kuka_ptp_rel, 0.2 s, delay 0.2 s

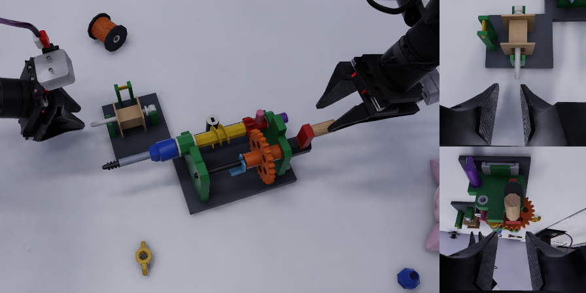R joints 4 112 101 -81 -20 76, 346 -186 166, -6 33 -94, -95 -31 -5, 34. L joints 3 105 63 -21 54 61, 390 208 82, 31 -79 -52, -94 -33 -5, 26. Camera 3 12 706, 47 -5 -88, -1 -100 5

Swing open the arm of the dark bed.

R: GRIP(33.7)
L: PTP_REL {A1 0.07, A2 0.13, A3 -0.10, A4 -0.08, A5 0.29, A6 0.05}
L: GRIP(25.8)
